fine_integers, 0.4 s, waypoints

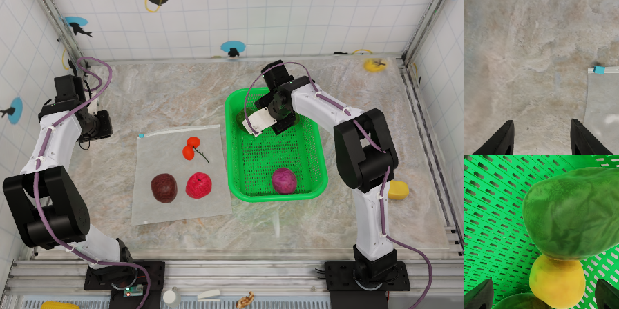R 444 -78 74, 34 21 -92, 73 57 39, 68. L 365 396 143, 44 11 -89, 23 -97 0, 34. Camera -177 -10 947, 50 4 -87, 1 -100 -4
44392,-7824,7404,12776,25862,5031,6762,36454,39554,14320,-29822,-3532,-7086,3425

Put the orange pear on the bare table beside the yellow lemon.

47729,-7597,3934,12739,24959,5264,6630,36443,39557,14334,-29817,-3547,-7094,3366
